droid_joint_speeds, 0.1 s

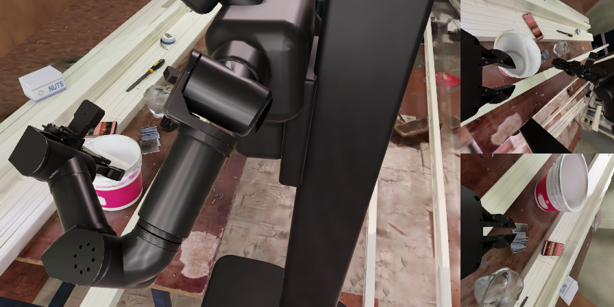R joints 34 -21 -8 -136 10 48 32, 329 -273 83, 61 24 -76, 51 -85 14, 14. L joints -29 46 -43 -116 -1 22 -76, 343 56 189, -18 -62 -77, -92 39 -9, 46. Camera -131 759 930, 17 -74 -66, -97 -23 0

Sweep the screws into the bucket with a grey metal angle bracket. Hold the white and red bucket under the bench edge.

[-0.44, 0.01, 0.30, 0.44, 0.05, -0.01, -0.11, 0.87, 0.02, -0.22, -0.20, 0.13, -0.21, 0.02, 0.15, 0.57]
